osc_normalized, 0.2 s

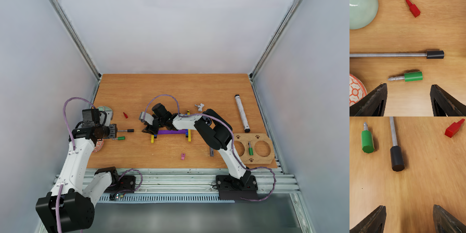R 301 180 37, 7 79 -61, 99 -14 -7, 48. L 239 329 133, 50 -1 -87, 1 -100 1, 46. Camera -107 4 858, 51 0 -86, 0 -100 0

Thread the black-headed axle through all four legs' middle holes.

[0.003, 0.045, -0.006, 0.028, -0.027, 0.056, -0.03, 0.000, 0.000, 0.000, 0.000, 0.000, 0.000, 0.00]
